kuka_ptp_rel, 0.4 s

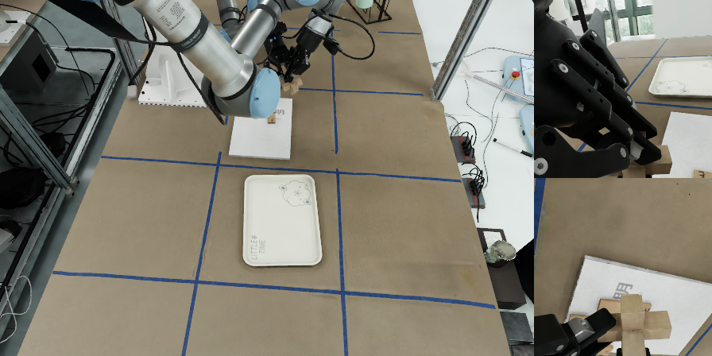R joints 37 -31 79 -137 122 28, 420 -120 151, -43 -34 -84, 32 -92 20, 19. L joints -19 -131 -71 -174 -82 -8, 421 -95 117, 41 -80 -43, -91 -38 -15, 20. Camera 409 -1138 998, -4 57 -82, 100 6 0

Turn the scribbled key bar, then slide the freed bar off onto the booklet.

R: PTP_REL {A1 0.07, A2 -0.01, A3 0.06, A4 0.02, A5 -0.04, A6 0.03}
R: GRIP(39.7)
L: PTP_REL {A1 0.00, A2 0.00, A3 0.00, A4 -0.05, A5 0.01, A6 0.00}
L: GRIP(0.0)
